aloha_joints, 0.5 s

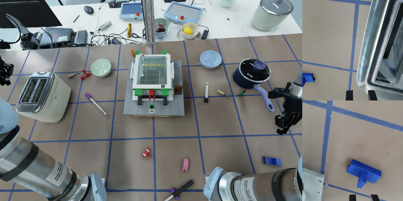R joints 51 -82 109 -86 -110 -49, 306 -567 146, -61 4 -79, 21 -95 -21, 18. L joints -57 -122 -58 -110 110 22, 541 675 274, -47 12 -88, 9 -98 -18, 18. Camera 182 -28 795, 41 4 -91, -2 -100 -6
[-1.001, -2.121, -1.011, -1.928, 1.921, 0.389, 0.21, 0.889, -1.424, 1.904, -1.508, -1.924, -0.864, 0.21]

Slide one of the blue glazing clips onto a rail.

[-0.728, -2.185, -1.108, -1.887, 2.035, 0.577, 0.20, 0.724, -1.449, 2.023, -1.492, -1.996, -0.492, 0.20]
